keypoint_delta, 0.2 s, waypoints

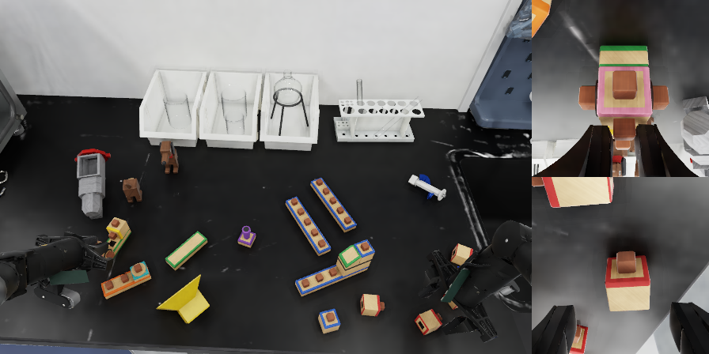R 320 704 274, -27 96 -7, 35 3 -94, 55. L -353 703 413, 23 71 66, -94 -1 34, 13. Camera 766, 0 76 65, 100 0 0

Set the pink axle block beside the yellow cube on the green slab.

R500500500498500504501500496 L501503498512501494488501502
